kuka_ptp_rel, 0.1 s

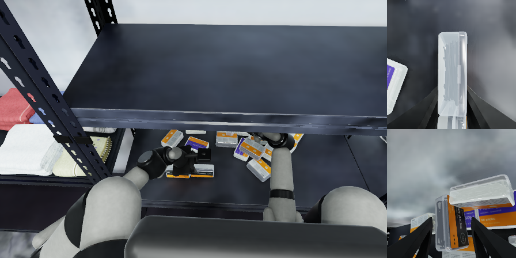R joints 5 -2 3 -112 47 53 17, 572 -109 111, 79 33 -52, -6 -79 -61, 47. L joints 5 47 -24 -136 -29 34 -68, 379 66 46, 12 -49 -86, -99 0 -14, 29. Camera -33 41 783, 63 4 -78, 5 -100 -1

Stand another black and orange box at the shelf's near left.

R: PTP_REL {A1 -0.03, A2 -0.02, A3 -1.05, A4 -0.34, A5 -1.26, A6 0.00, A7 0.50}
R: GRIP(47.5)
L: PTP_REL {A1 0.01, A2 0.12, A3 -0.07, A4 -0.02, A5 -0.13, A6 -0.12, A7 0.06}
L: GRIP(44.4)
